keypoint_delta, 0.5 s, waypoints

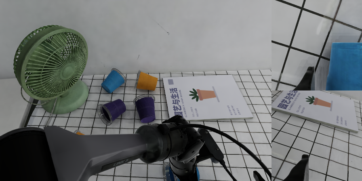R 305 446 158, -10 39 92, 96 -21 20, 98. L 112 547 190, 18 98 6, 29 0 -96, 87. Camera 584, -2 74 67, 100 3 0

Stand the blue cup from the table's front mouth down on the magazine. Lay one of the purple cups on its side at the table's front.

R500489512493512486500556476 L480436511511498499497499504
